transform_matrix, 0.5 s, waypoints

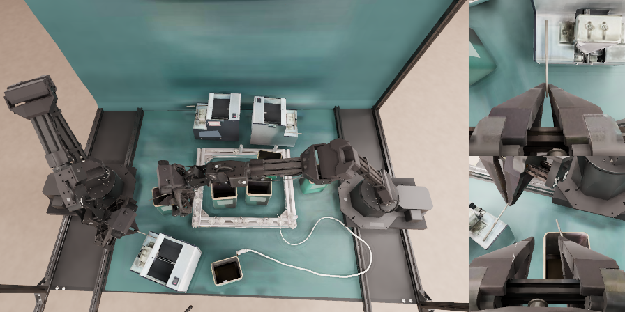R -66 231 168, -21 78 -59, 96 26 0, 25. L -151 312 105, -14 -46 -88, -96 28 0, 1. Camera -315 4 979, 45 1 -89, 4 -100 1
right matrix: -0.160 0.965 -0.209 -0.066 0.571 0.263 0.778 0.231 0.805 0.005 -0.593 0.168; gripper: 0.025
left matrix: -0.246 -0.960 -0.137 -0.151 -0.845 0.281 -0.455 0.312 0.476 0.004 -0.880 0.105; gripper: 0.001

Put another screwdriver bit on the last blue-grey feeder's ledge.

right matrix: -0.159 0.965 -0.210 -0.066 0.571 0.263 0.778 0.231 0.806 0.004 -0.592 0.168; gripper: 0.024
left matrix: -0.245 -0.960 -0.135 -0.151 -0.847 0.279 -0.453 0.314 0.473 0.004 -0.881 0.095; gripper: 0.000
